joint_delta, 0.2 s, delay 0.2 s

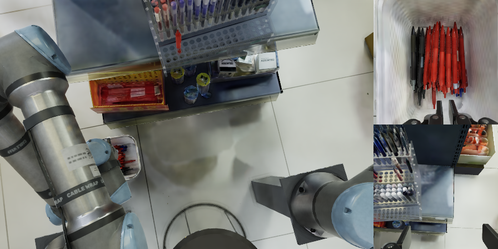R joints -72 -54 -112 -76 81 15, 381 -359 948, 47 0 -88, 3 -100 2, 88. L joints -78 -180 -138 49 96 -75, 259 253 177, 1 10 -100, 100 -4 0, 12. Camera 157 -3 1292, 14 -4 -99, -23 -97 0

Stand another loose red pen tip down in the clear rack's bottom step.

L602392583487428640499
